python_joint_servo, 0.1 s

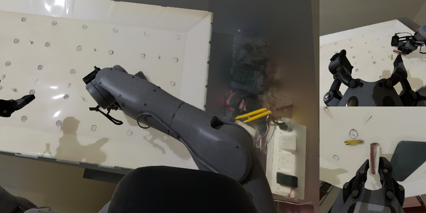R joints -151 116 153 -52 41 20 67, 390 203 142, 11 12 -99, 76 -64 1, 27. L joints 92 -55 -154 -121 0 -29 -80, 352 454 334, 89 -35 -27, -36 -93 2, 121. Camera 191 23 879, 27 4 -96, 15 -99 0
right.servo_j([-2.632, 2.017, 2.668, -0.914, 0.715, 0.342, 1.173])
right.gripper.move(0.027)
left.servo_j([1.603, -0.956, -2.693, -2.104, 0.006, -0.509, -1.401])
left.gripper.move(0.121)

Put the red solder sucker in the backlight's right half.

right.servo_j([-2.633, 2.017, 2.669, -0.914, 0.715, 0.343, 1.173])
right.gripper.move(0.000)
